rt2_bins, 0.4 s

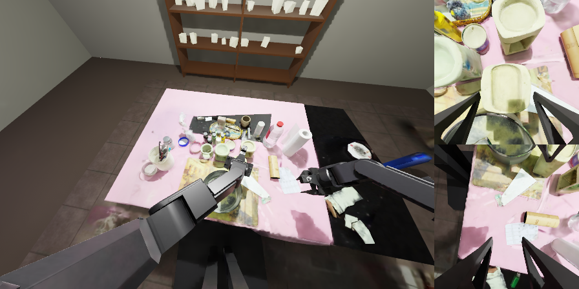R 344 -347 192, -1 34 -94, 100 4 0, 51. L 475 -94 97, 41 -17 -90, -37 -93 0, 92. Base. Camera 219 24 776, 50 0 -87, 0 -100 0

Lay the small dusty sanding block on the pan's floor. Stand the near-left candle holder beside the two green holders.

0 128 128 128 128 128 128 121 108 152 177 129 128 128 21 128 128 128
